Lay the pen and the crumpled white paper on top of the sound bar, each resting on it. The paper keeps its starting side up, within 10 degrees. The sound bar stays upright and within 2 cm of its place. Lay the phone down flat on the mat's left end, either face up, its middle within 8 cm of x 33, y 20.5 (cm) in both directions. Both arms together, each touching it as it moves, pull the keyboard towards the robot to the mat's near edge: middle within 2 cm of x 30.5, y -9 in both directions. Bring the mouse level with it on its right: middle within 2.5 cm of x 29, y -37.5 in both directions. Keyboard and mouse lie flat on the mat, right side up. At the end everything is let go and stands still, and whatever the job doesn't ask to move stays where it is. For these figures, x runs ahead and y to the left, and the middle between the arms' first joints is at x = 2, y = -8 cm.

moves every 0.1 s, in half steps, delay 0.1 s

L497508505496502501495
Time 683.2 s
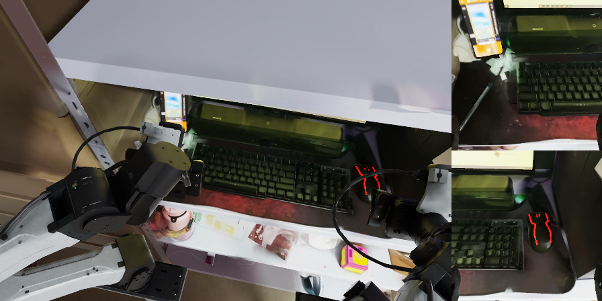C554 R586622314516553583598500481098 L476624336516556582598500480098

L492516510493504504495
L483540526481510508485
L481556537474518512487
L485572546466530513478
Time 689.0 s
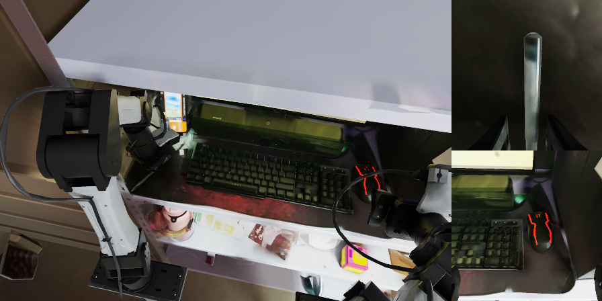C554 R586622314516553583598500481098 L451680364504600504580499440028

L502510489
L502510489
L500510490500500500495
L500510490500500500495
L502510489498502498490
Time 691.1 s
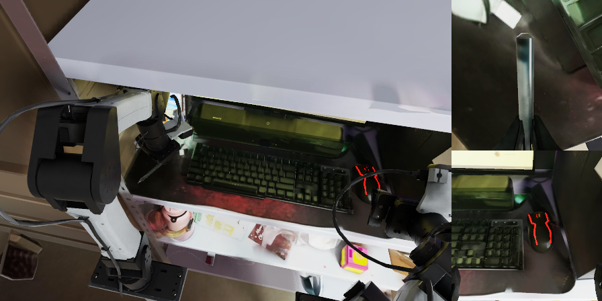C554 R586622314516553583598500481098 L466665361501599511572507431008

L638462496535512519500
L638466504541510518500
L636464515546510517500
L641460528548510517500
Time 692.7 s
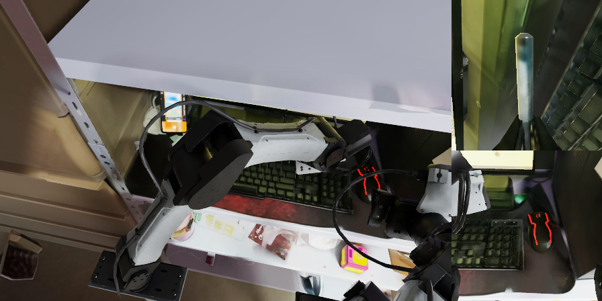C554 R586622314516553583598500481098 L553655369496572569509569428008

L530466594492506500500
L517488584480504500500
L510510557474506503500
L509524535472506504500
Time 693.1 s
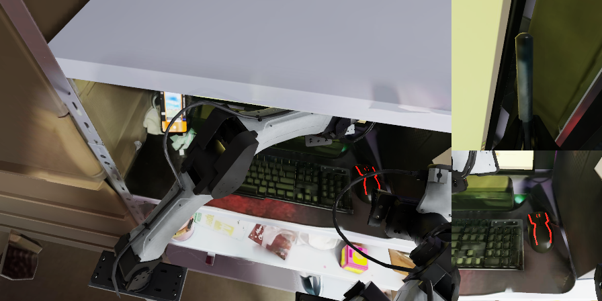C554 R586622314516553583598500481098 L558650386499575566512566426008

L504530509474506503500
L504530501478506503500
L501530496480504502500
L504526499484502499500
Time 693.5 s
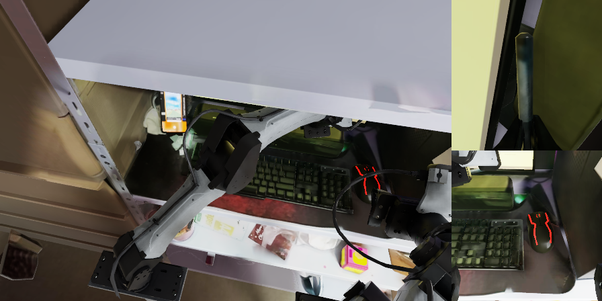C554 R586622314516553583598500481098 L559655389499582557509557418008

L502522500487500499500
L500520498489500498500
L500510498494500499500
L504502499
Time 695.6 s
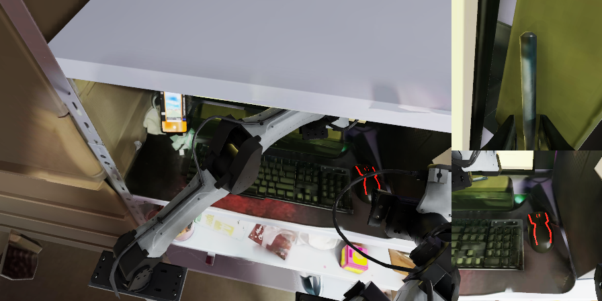C554 R586622314516553583598500481098 L558659388498586552508552415018

L505496503
L504482499505500497500
L503468493512500498500
L499456476522500499500
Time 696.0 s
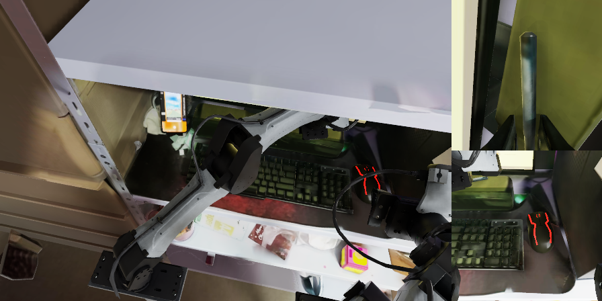C554 R586622314516553583598500481098 L558659388498585553508553415018

L495442458533500501500
L482440434539494500500
L486440421546490495500
L472448422543478479500
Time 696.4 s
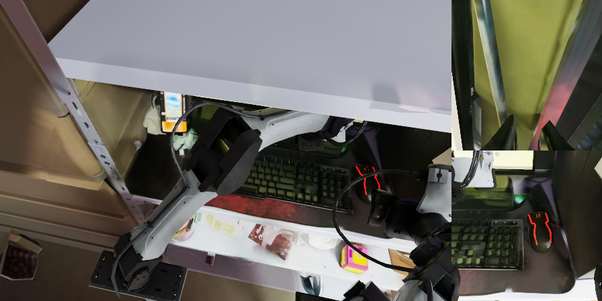C554 R586622314516553583598500481098 L552659376492580560502560420018

L456456427536466468500
L428460456522450446500
L407460483512440430500
L388460501504430413500
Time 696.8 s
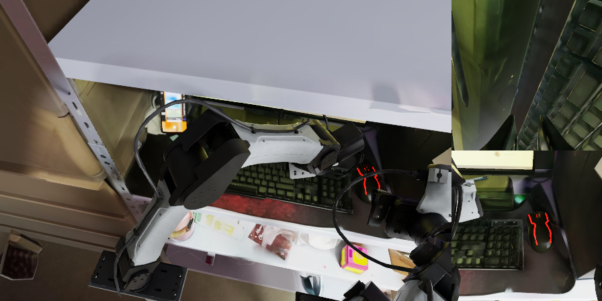C554 R586622314516553583598500481098 L540659363491576564520565427018

L385462508499428404500
L387468509495428399500
L391474506493430397500
L387480507499430404500
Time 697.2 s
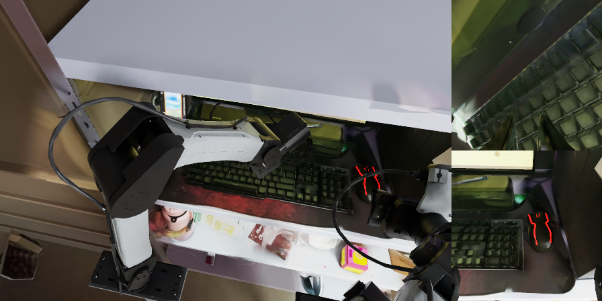C554 R586622314516553583598500481098 L514658363498581559569544442018

L384482512506430413500
L382484522516432431506
L377486530524434446506
L374484541534436468509
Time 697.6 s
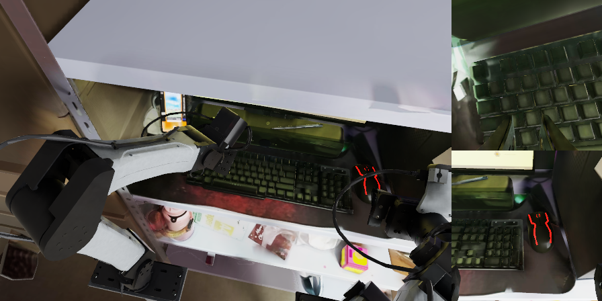C554 R586622314516553583598500481098 L486660364500579561596516479025

L369484548541438483506
L368484554544440497509
L361482559546440505506
L372482561542450508505
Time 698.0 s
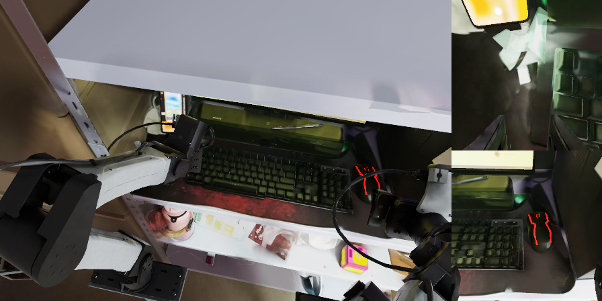C554 R586622314516553583598500481098 L463664368480571568598517512035

L380486562539460508500
L402494557530474508500
L415494554526484507500
L439490551524494505500
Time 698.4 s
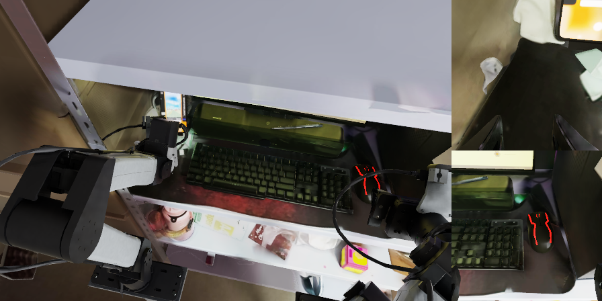C554 R586622314516553583598500481098 L447667373466565568594519529037

L454488546521500504500
L475486538517504503500
L486484531515504501500
L497482525513504501500
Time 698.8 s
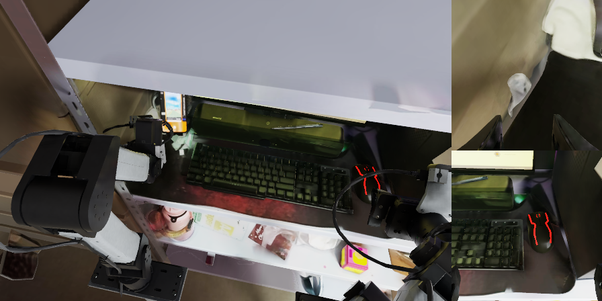C554 R586622314516553583598500481098 L440669377464562570593519531037

L500482520513502501500
L501482516511502502500
L501482514510500500500
L500484512508500500500
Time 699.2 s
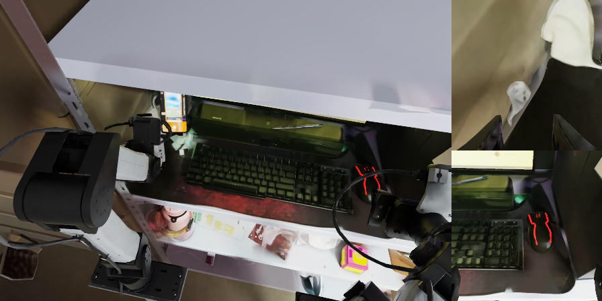C554 R586622314516553583598500481098 L440668378465561571593518531037

L500486512508500500500
L500486512508500500500
L500486512508500500500
L500486510508500500500
L500486510508500500500
L500488510506500501500
L500490508
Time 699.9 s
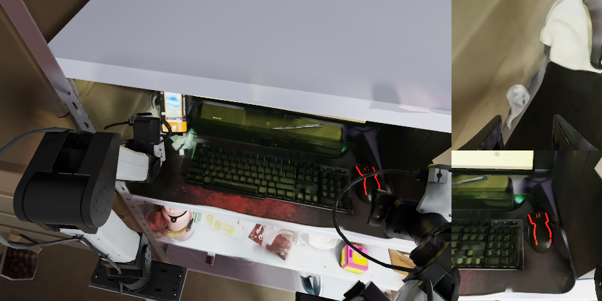C554 R586622314516553583598500481098 L440668379465560572593518531037

L499490506
L499490506
L499492506
L499490506
L499490506
L499490506
L499490506
L499490506
L499492506
L499492506
L499494504
L499496504
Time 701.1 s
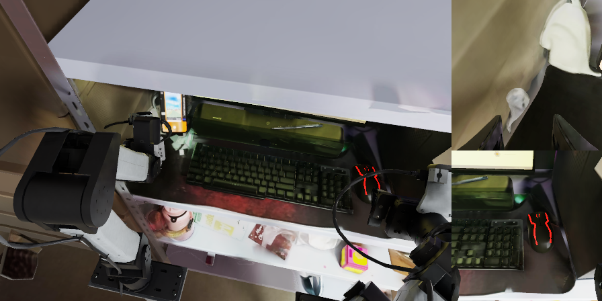C554 R586622314516553583598500481098 L440667379465559573593517531037

L498496502
L498496502
L500496502
L500496502
L500496502
L500496502
L500496502
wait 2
L494504509502500500493
L487510515502500500493
L489510515
L489510517
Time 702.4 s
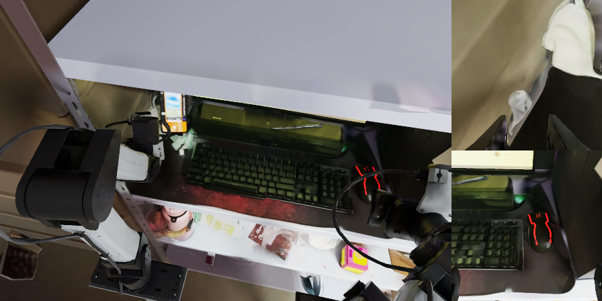C554 R586622314516553583598500481098 L438669380464559572593518532030

L494504522
L490506522
L493504524
L493500526
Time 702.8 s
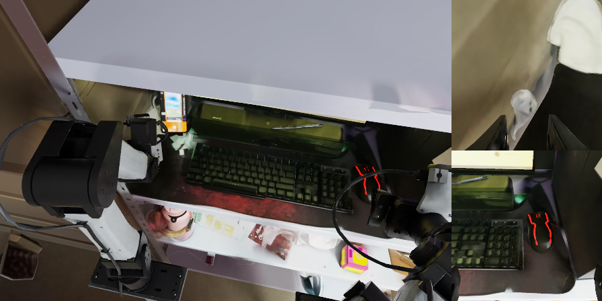C554 R586622314516553583598500481098 L437671381464560572593518532030

L493498526
L493500524
L496498519
L499496516
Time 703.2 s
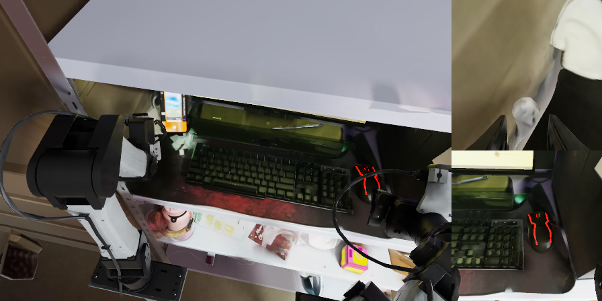C554 R586622314516553583598500481098 L436672383464559572593518532030

L501494514
L500494512
L500496512
L500496510
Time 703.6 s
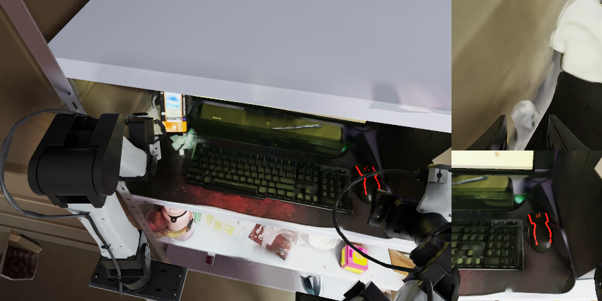C554 R586622314516553583598500481098 L436672383465558573593517531030

L500496510
L500496510
L500496510
L500496510
L500498508
L499500506
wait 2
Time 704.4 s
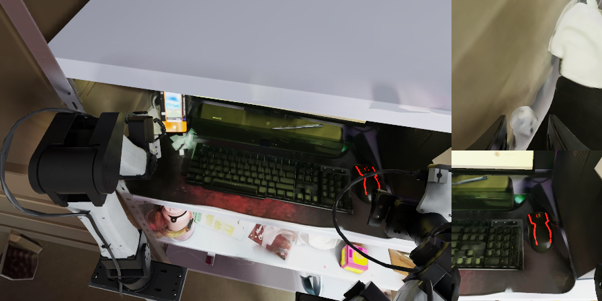C554 R586622314516553583598500481098 L436672384465558573593517531030

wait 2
L496508503
L495516505
L495514505
L497510507
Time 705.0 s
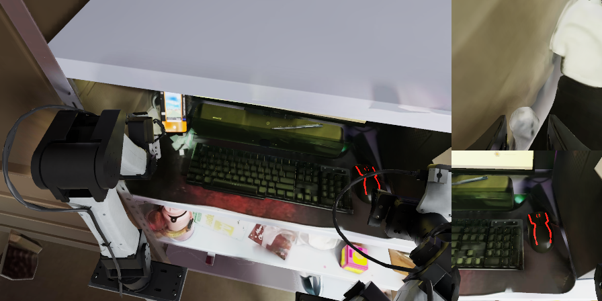C554 R586622314516553583598500481098 L435674384465559573593517531030

L498506509
L496510509
L495512505
L495510505
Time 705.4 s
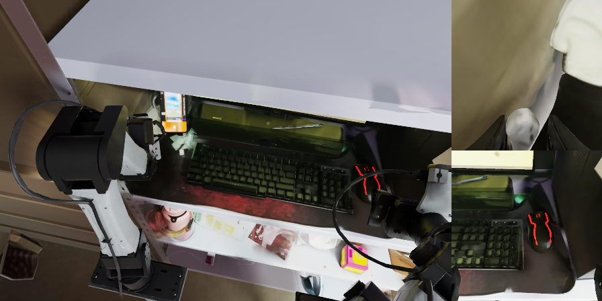C554 R586622314516553583598500481098 L435676386465559573594517531030

L493508506
L493504504
L492500502
L492500500
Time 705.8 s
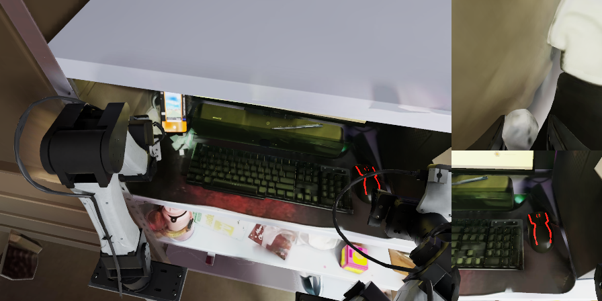C554 R586622314516553583598500481098 L435677386467559574594516530030

L492498500
L492500500
L492500500
L492500500
L491500498
L491500498
L491500498
L491500498
L491500498
L491500498
L491498498
L489500498
L491498498498496502495
L491498498500496502495
L491500498498496500494
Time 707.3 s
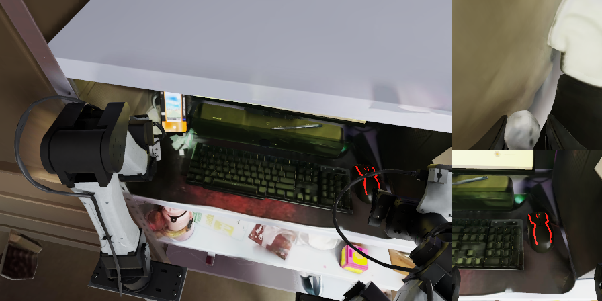C554 R586622314516553583598500481098 L435677386466558574594517530025

L493500497498498500494
L493500497498498500494
L493500497498498500494
L493500497498498500494
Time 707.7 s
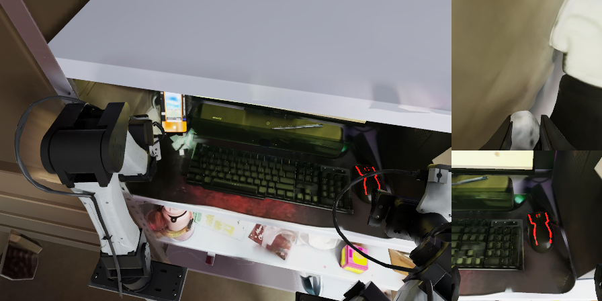C554 R586622314516553583598500481098 L435677386466558574594517530018

L493500497498498500494
L493500497498498500495
L495500497500498500495
L499488494500498500507
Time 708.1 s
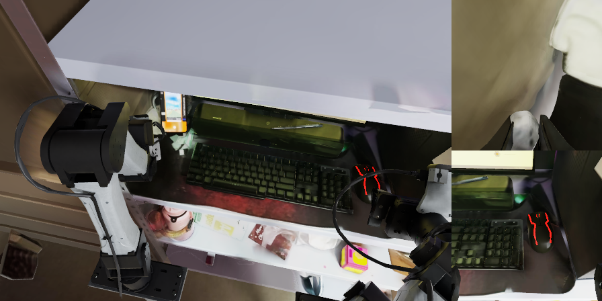C554 R586622314516553583598500481098 L435677386465558574594517530018

L502474491
L518446486500502500500
L533420481500504498500
L570414475500514498500
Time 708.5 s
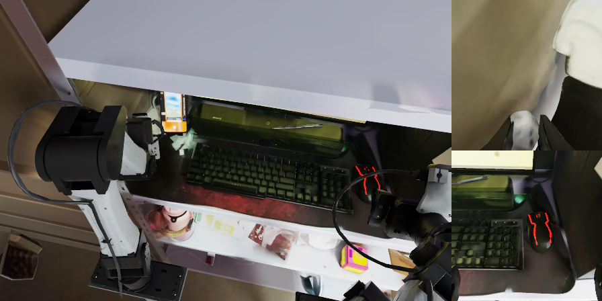C554 R586622314516553583598500481098 L434670385464556574593517532018

L604428468496524499500
L631450461489532498500
L630460457485532499500
L628460465487536499500
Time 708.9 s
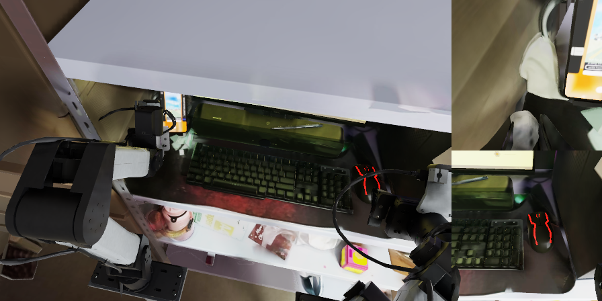C554 R586622314516553583598500481098 L451656383476554580597517518018

L629460473490540500500
L625468484490546500500
L625474494490550500500
L622478505492554500500
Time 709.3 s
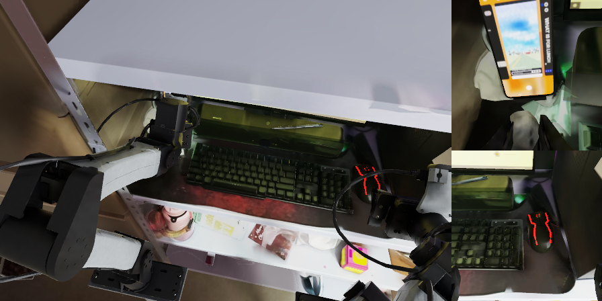C554 R586622314516553583598500481098 L469648382492556583598517498018

L623482513494556501500
L618496529492554502500
L611506540492552502500
L591512553494542499500
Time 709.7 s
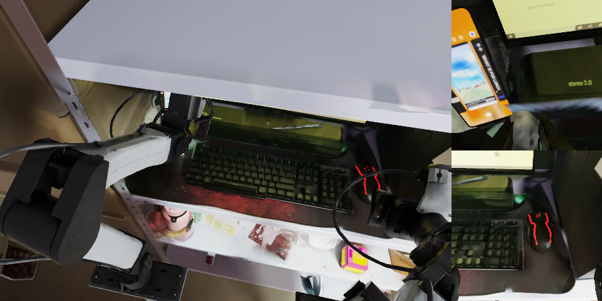C554 R586622314516553583598500481098 L485646390511558581595518474018

L577514556498536498500
L564514550500528498500
L551512547503522495500
L544510536505518495500
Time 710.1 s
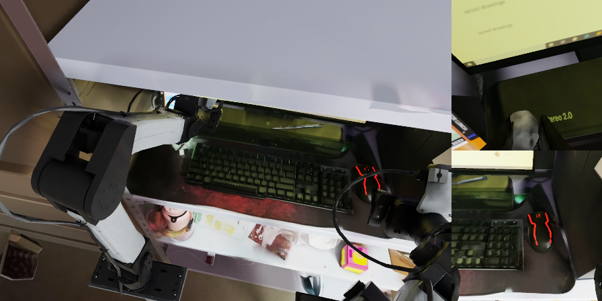C554 R586622314516553583598500481098 L490651399518561578592518465018

L540514526505514495500
L539516521505512495500
L536518517505510495500
L533512513505510495500
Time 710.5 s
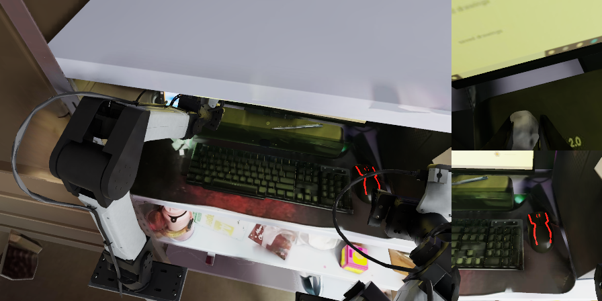C554 R586622314516553583598500481098 L492655402519561577591518463018

L531504510505510495500
L529500504503510495500
L529500500501508496500
L528502496501508496500
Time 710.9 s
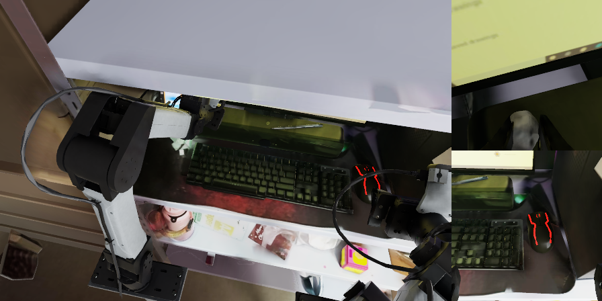C554 R586622314516553583598500481098 L492655404520559578591518463018

L528500496501508496500
L525502495501508496500
L525502495499508496500
L525502495499508496500
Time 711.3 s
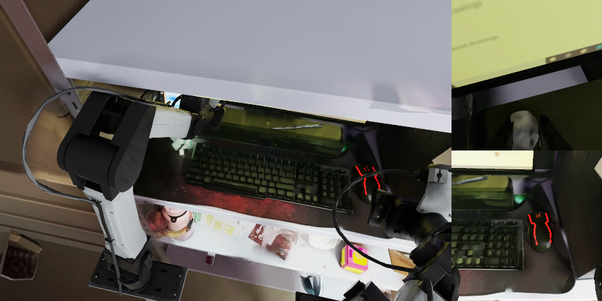C554 R586622314516553583598500481098 L493655404520559578591518463018

L527502494499508496500
L527502494499508496500
L527502494499508496500
L527502494499508496500
L527502494499508496500
L525500495499508496500
L517500494500506498500
L515502495
L513502495
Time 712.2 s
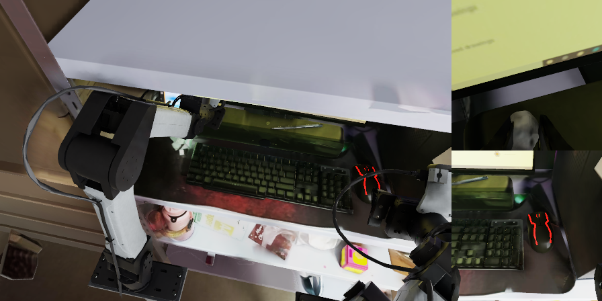C554 R586622314516553583598500481098 L493655404522559578591517462018

L511502496
L511500496
L511500496
L511500496
L509500496
L507500496
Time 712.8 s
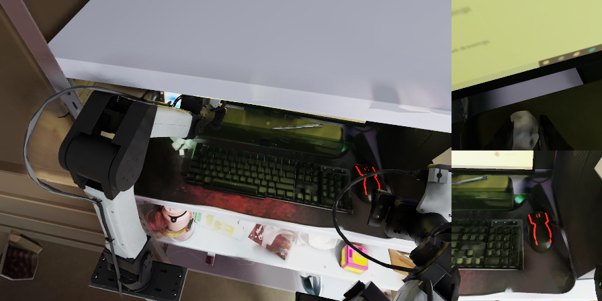C554 R586622314516553583598500481098 L494655404523559578590517461018

L507500496
L507500496
L505502497
L505500497
L505500497
L505500497
L505502497
L505500497
L504500497
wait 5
L502500498500500500518
L502502498500500500518
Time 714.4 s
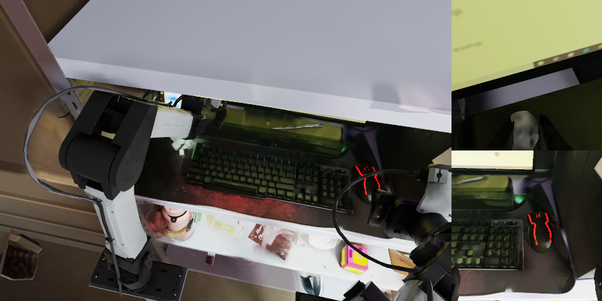C554 R586622314516553583598500481098 L495655404523559578590517460025

L500502498500500500511
hold
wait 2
R497512505498500500493 L496488491
R494524509498500500493 L494474483
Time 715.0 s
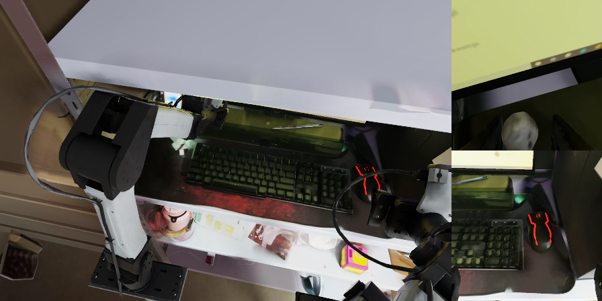C554 R586623314516553583598500481096 L495655404524559577590517460035

R488556523494500501475 L488456460
R488580533492504502479 L479440439
R491598543490508502465 L462448406498498500486
R502602549492516500475 L447474382492498500486
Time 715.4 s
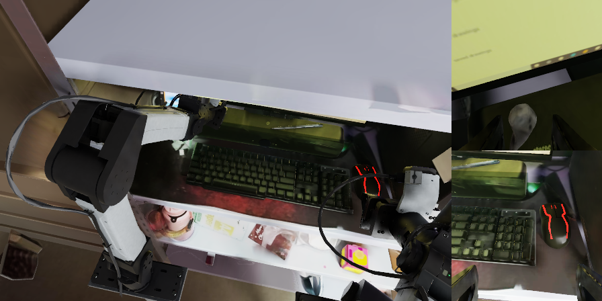C554 R579636318507560580599502490060 L494646397525556579590517460029

R520596555488520500464 L434516371475492497484
R532592565482522502476 L429542374460488494492
R547578568476520503478 L429558386449482488491
R549566568474516503489 L428572390440478486495
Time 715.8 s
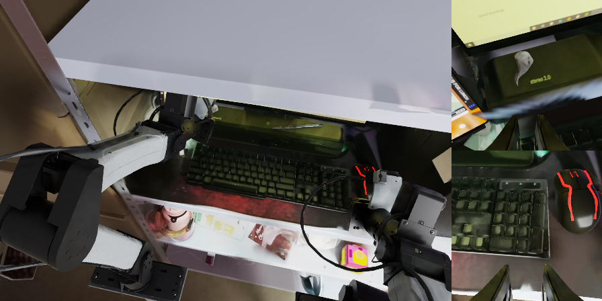C554 R580656325507573568599504485020 L485646380524562574592510462011

R548542562480510502489 L435580395438480484494
R547518560484508501494 L442582396438480484500
R547500558491504498500 L455582409444484485495
R541502549489504498500 L465578421448486486500
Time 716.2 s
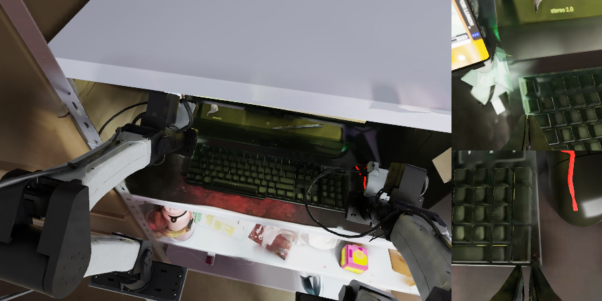C554 R585665333506584553598506480008 L475655369522578559596495471000

R531510532487502499500 L478572441456488487500
R525512521486500501500 L482570455463490489500
R519506514490500500493 L488560464470492492500
R516504507492500500493 L492546469476494495500
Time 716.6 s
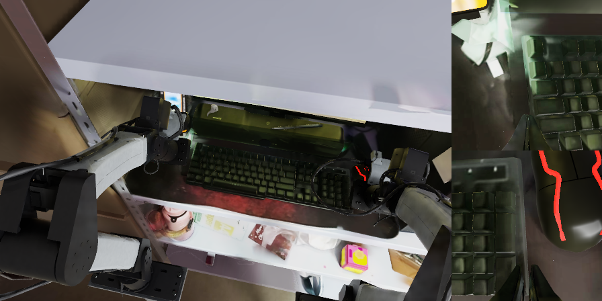C554 R589668337505588548598506479000 L472663364524585547596486478000

R508502500494500499500 L495528475485496495500
R505502497 L495520477487496497500
R504500497 L494516479489496498500
R504500497 L494516479490496500500
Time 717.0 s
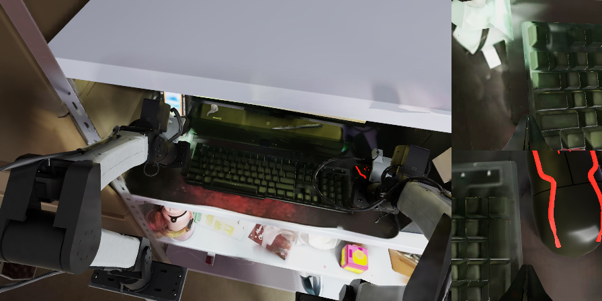C554 R590668338505588547598506479000 L473665364525586544596483479000

R504498499 L494516479490496500500
R504498499 L494516479490496500500
R504498499 L494516479490498500500
R504500497 L492516479490498500500
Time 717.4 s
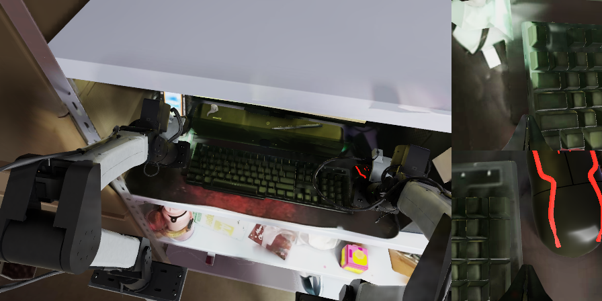C554 R590668338505588547598506479000 L473665364525586544596483479000

R504500497 L494516479490498500500
R504500497 L494516479490498500500
L494516479490498500500
L494516479490498500500
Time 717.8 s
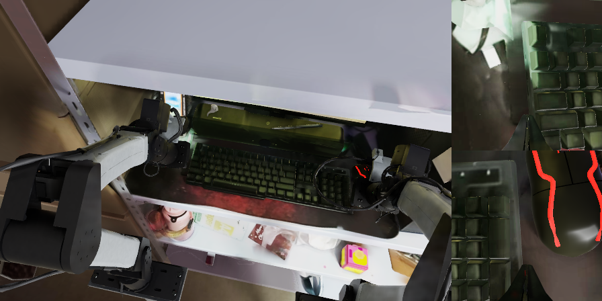C554 R590668338505589546598506479000 L473665364525586544596483479000

L492516479490498500500
R506514499 L490536480492498500500
R506528499 L490558482492498500500
R506544499 L492570483492498502500
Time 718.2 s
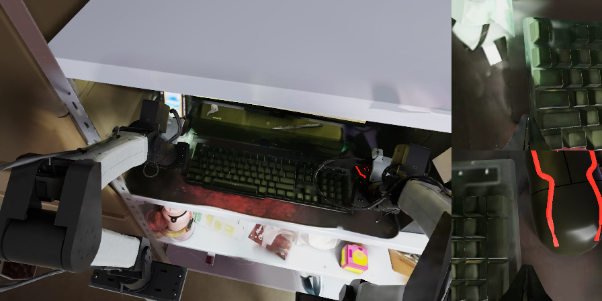C554 R590669338505589545598505479000 L472669362525587542596482480000

R502554498 L494564493
R499552496 L497544505
R500542500 L498532509506500499500
R501524506505500497500 L500520508506500499500
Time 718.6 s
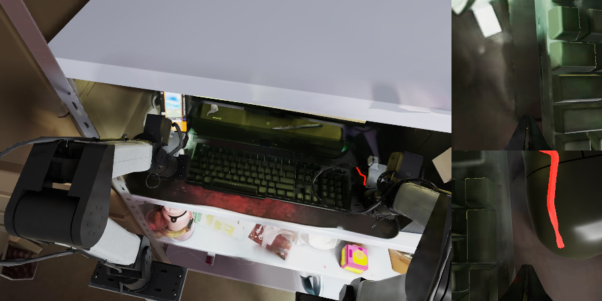C554 R590677337504590543598506479000 L471678360524589539597482481000

R501516506505500497500 L499514504
R493508504 L506506499
R484504499 L511504492
R465504497502494508500 L527498484497504495500
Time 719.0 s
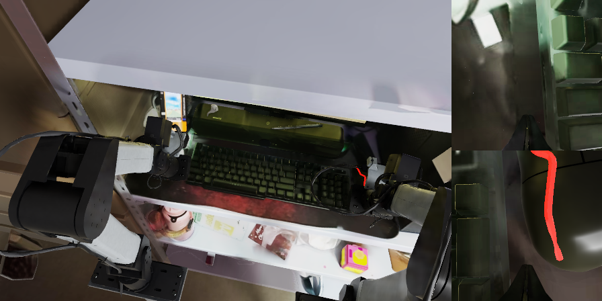C554 R591677338506589545598504479000 L472679362525588541596482480000

R448500494501490516500 L539494480496508489500
R433498493501486526500 L550488473494514481500
R412496492503480534500 L561484467492520473500
R395500477498476541500 L559486451488520470500
